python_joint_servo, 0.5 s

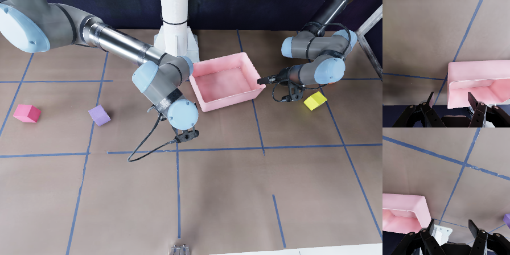R joints 40 -21 56 -117 139 25, 476 -5 141, -53 -6 -85, 26 -96 -9, 88. L joints -49 -93 -106 -85 -156 -49, 310 418 125, -54 -23 -81, 27 -96 9, 88. Camera 857 1 807, -41 7 -91, 6 100 5
right.servo_j([0.695, -0.372, 0.983, -2.035, 2.425, 0.429])
right.gripper.move(0.088)
left.servo_j([-0.856, -1.631, -1.845, -1.490, -2.726, -0.851])
left.gripper.move(0.088)

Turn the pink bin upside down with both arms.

right.servo_j([0.548, -0.206, 0.772, -1.932, 2.441, 0.559])
